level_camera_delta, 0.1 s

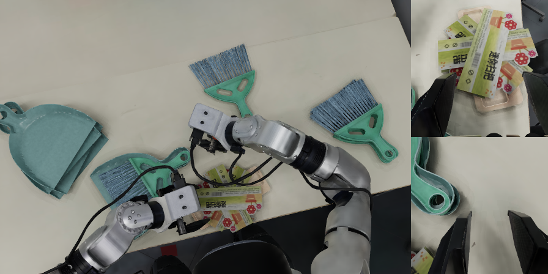R -8 885 254, -60 77 21, 32 0 95, 35. L -11 872 105, 75 62 23, 29 0 -96, 62. Camera 937, 0 96 27, 100 0 0

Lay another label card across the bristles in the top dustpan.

R513492516501522503505 L533507510500520496501
